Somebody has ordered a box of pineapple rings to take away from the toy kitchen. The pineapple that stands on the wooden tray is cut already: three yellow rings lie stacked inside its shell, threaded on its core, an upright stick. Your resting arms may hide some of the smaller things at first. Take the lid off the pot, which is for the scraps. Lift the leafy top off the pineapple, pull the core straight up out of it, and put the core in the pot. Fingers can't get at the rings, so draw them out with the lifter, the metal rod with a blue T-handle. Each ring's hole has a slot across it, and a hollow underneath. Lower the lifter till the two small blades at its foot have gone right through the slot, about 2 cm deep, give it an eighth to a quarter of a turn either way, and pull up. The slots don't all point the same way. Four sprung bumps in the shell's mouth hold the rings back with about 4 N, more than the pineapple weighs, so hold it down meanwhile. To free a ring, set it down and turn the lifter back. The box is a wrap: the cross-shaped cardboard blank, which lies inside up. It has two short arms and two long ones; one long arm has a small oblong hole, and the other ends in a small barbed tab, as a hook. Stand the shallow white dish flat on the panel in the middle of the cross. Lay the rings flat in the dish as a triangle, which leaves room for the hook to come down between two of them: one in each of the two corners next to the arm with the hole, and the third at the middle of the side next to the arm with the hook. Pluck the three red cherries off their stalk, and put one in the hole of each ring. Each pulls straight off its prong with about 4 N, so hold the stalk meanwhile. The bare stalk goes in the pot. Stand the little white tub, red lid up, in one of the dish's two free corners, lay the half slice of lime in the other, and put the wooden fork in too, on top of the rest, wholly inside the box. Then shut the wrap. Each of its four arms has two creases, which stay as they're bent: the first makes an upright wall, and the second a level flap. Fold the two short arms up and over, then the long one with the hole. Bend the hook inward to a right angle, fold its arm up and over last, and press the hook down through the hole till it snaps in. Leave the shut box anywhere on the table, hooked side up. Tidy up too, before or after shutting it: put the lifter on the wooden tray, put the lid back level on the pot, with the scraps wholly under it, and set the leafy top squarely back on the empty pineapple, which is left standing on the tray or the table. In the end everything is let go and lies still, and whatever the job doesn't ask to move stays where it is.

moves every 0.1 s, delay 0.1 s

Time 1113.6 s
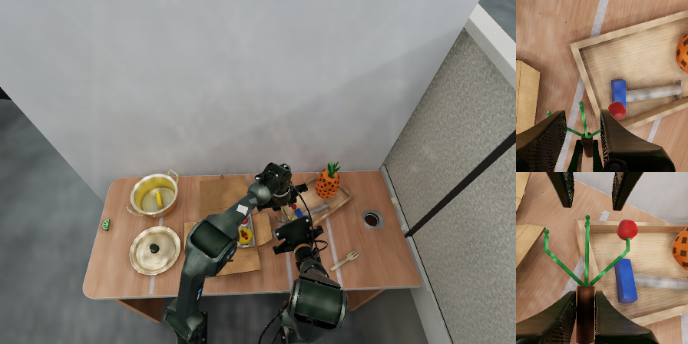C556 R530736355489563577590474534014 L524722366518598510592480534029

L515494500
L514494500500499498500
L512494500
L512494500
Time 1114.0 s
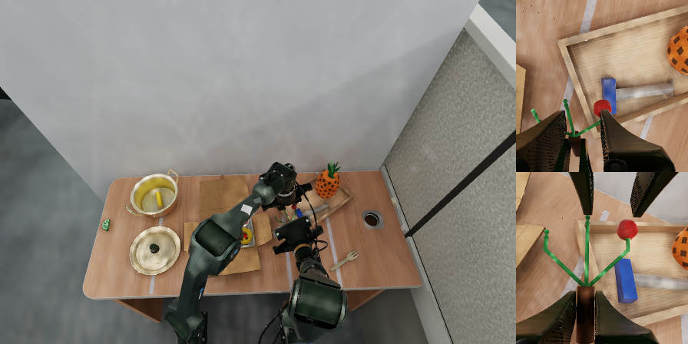C556 R530736355489563577590474534014 L528722367519598511591479534029

L512494500500500498500
L510494499
L507494499
L505495499
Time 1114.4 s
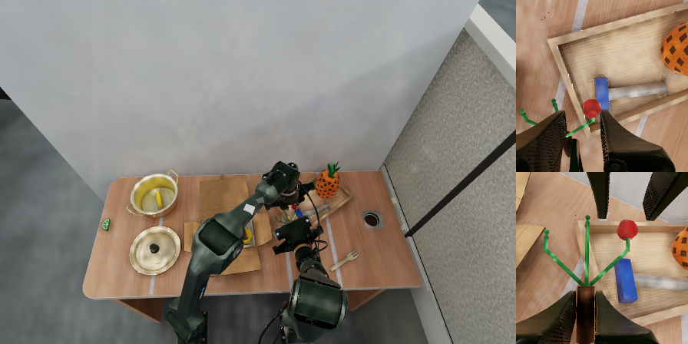C556 R530736355489563577590474534014 L530722367520597511591478534029

L505495499
L504495498
L504494498
L503495498
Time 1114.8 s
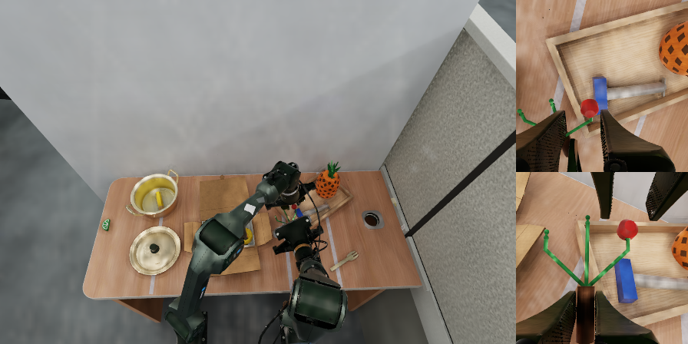C556 R530736355489563577590474534014 L530721367520597511591478534029

L502496499
L501498500
hold
hold
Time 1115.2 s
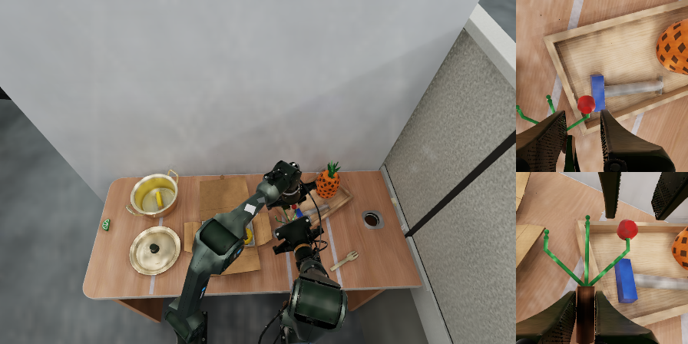C556 R530736355489563577590474534014 L531721367520597511591477534029

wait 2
L501506501
L503511502501500499500
L503512502
L503514502
L503514502
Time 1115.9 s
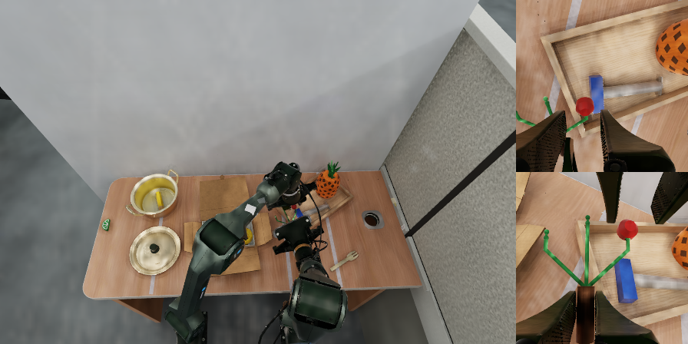C556 R530736355489563577590474534014 L532722367521597511591476534029

L503514502
L503513502
L503513502
L503513502
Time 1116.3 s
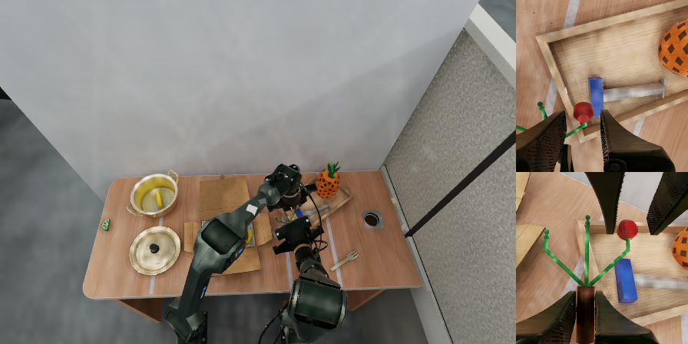C556 R530736355489563577590474534014 L532725367521597511591476535029

L502513502
L502511502
L501508501
L501506501
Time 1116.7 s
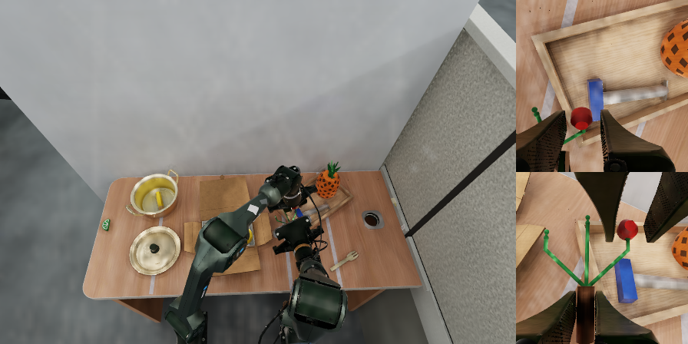C556 R530736355489563577590474534014 L533727368521597511591476535029

L500505501
L501505501501501499495
L500505501501501499495
L500504501501500500495
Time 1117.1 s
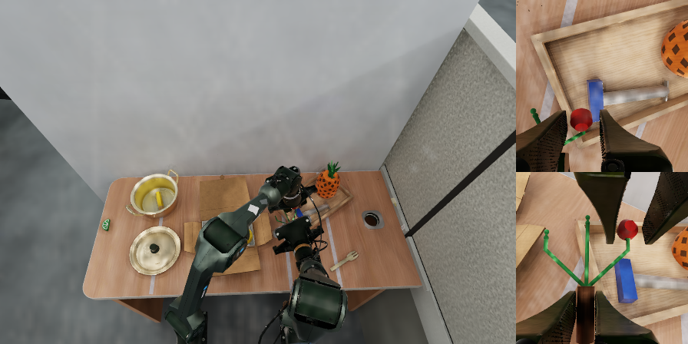C556 R530736355489563577590474534014 L533728368522597511591476535025

L500501501501501500495
L500500501501500500495
L500500500500500500495
L500500500500500500495
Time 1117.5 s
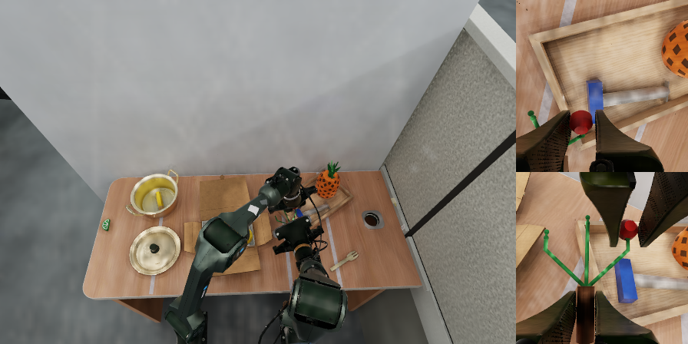C556 R530736355489563577590474534014 L533729368522597512591475535019

L500500500500500500495
L500499500500500500495
L500499500500500500495
L500499500500500500495
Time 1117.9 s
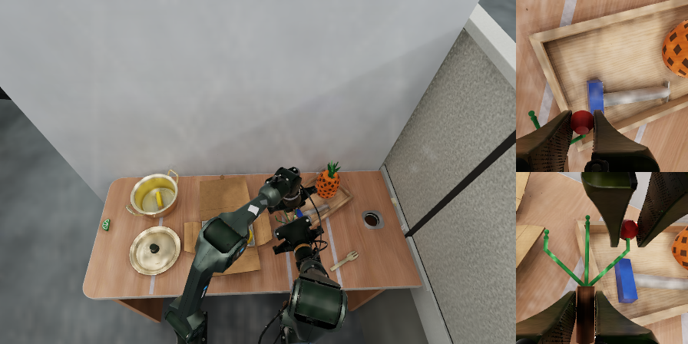C556 R530736355489563577590474534014 L533729368522597512591475535018

L500500500500500500507
hold
hold
hold
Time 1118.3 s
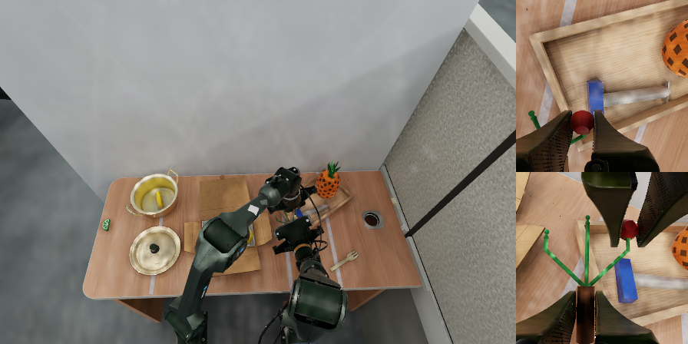C556 R530736355489563577590474534014 L533729368522597512591476535018

L498495505502499500500
L495490510504497499500
L494486514506496499500
L493482517507495498500
L492479519508493497500
R501503498 L491477522509492496500
R501505496 L490476524510491495500
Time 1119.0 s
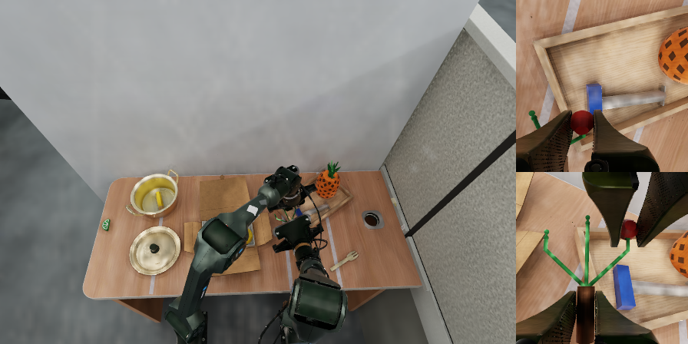C556 R529734356488561579590473534014 L532726369522596516589474537018

R501507495497501500500 L489476525510491495500
R501507495 L491477521509492495500
R500503498 L493484513505492496500
L494488509503493496500
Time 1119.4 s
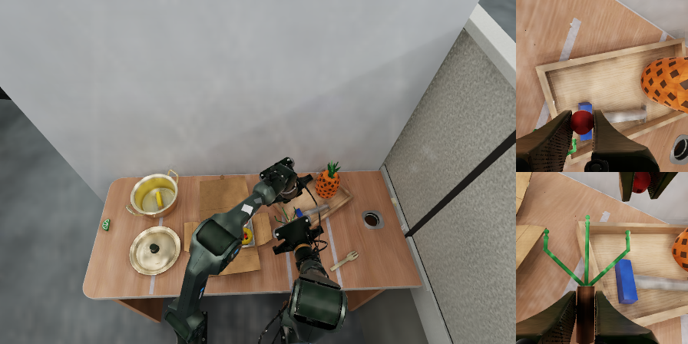C556 R530736354489563577590474535014 L530720376524593526585467541018

L493490508503492496500
L493491508503492496500
L494491508503492495500
R500499501 L495493507502494496500
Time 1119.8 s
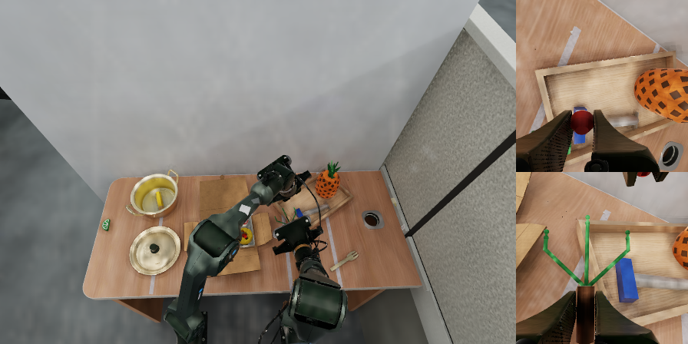C556 R530736354489563577590474535014 L529719377526592530581463546018

R499498501 L495494505501496498500
R499498501 L496495504
L497495503
L497495503
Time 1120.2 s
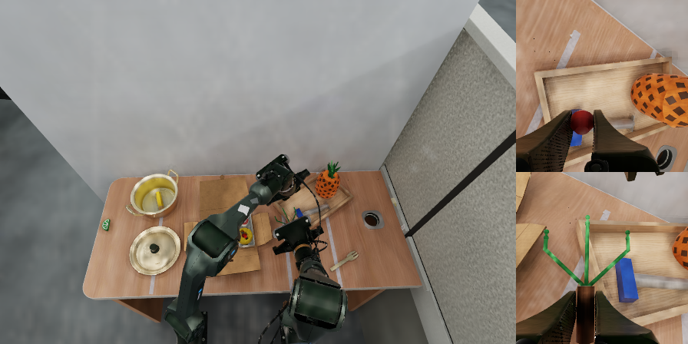C556 R530736354489563577590474535014 L529718378526591531580461547018

L497495503
L497495503
L498496502
L498497501
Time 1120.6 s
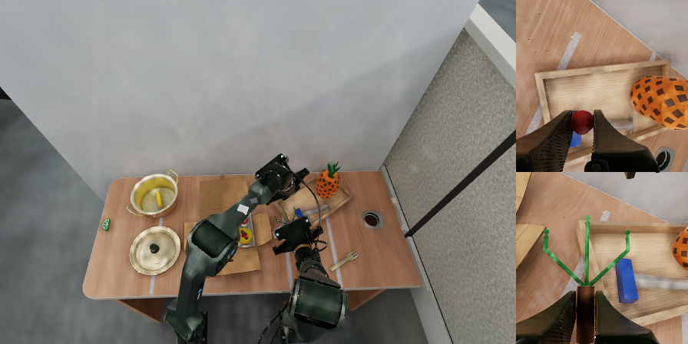C556 R530736354489563577590474535014 L529718378526591531579461548018

hold
hold
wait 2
L490498495499501501500
L481496490498502502500
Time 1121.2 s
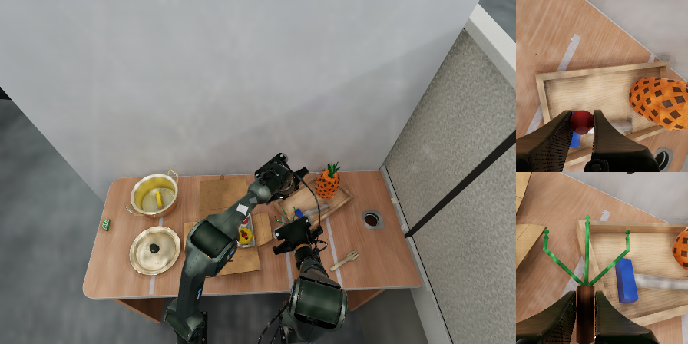C556 R530736354489563577590474535014 L528716378526591532578461548018

L470503485497503504500
L465511481495504505500
L464518479494504505500
L464519479494504505500
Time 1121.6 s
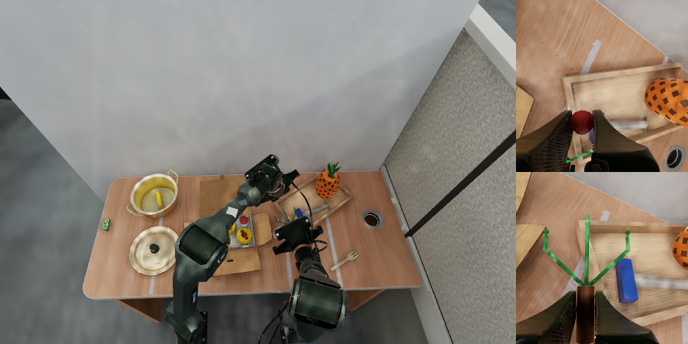C556 R530736354489563577590474535014 L518716374523593529581465548018

L465518480495504505500
L466517481496504504500
L466516481496504503500
L466516481496504503500
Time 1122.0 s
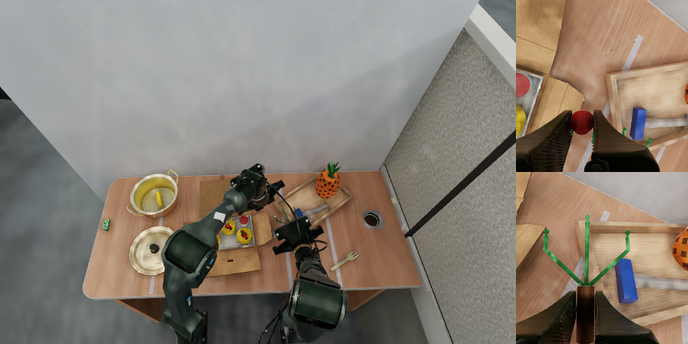C556 R530736354489563577590474535014 L504721366518596522585474547018

L466516482496504503500
L466517482496504504500
L465517481496504504500
L466517481496504504500
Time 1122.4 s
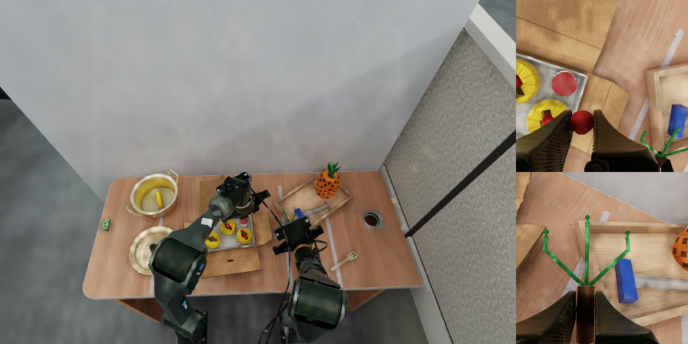C556 R530736354489563577590474535014 L492726359514598516587480545018

L465517481496504504500
L465517482496503504500
L465516482495503504500
L467516482496504503500
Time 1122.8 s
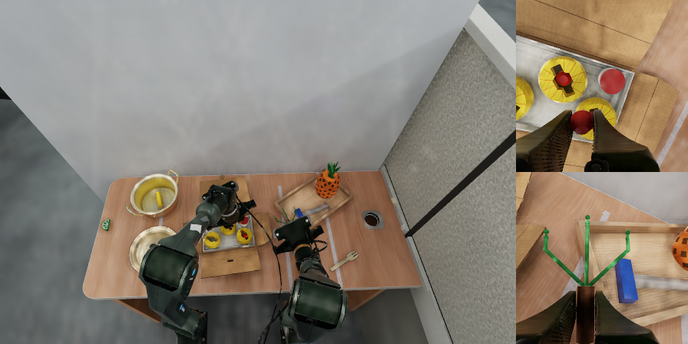C556 R530736354489563577590474535014 L479730353510599511589487544018

L470515483496504503500
L474513485497504503500
L479511488497503503500
L484509491498503502500
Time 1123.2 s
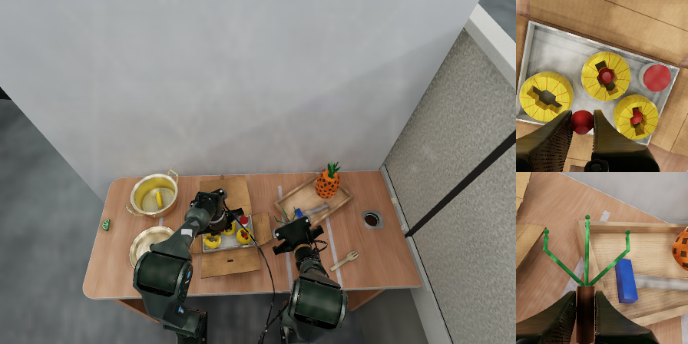C556 R530736354489563577590474535014 L471733348507600506590491542018

L487509493499502502500
L489508493499502501500
L491507494
L492507495499502501500
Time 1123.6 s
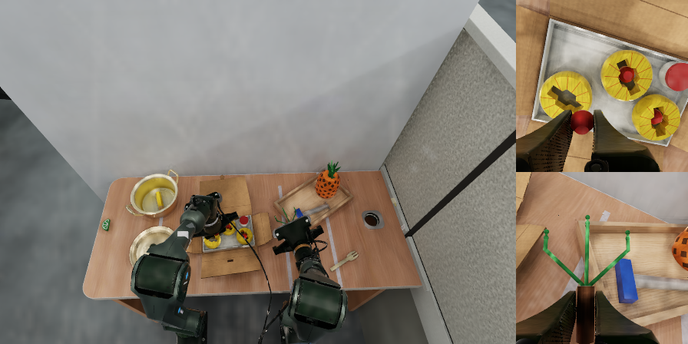C556 R530736354489563577590474535014 L466734346506600505591493541018

L493507495
L492507495499502501500
L492507495
L495506496
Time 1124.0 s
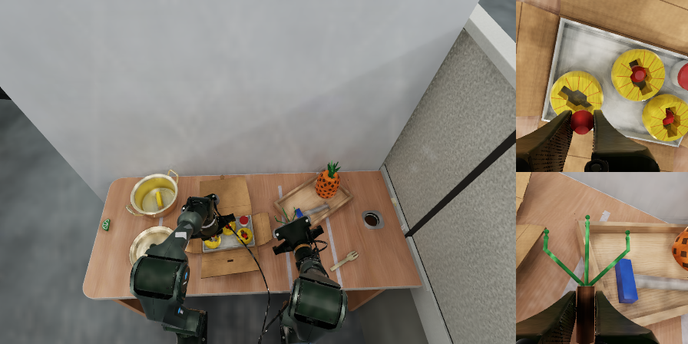C556 R530736354489563577590474535014 L464735345505600504591494540018

L498505497
L500504497
L500504498
L500504498
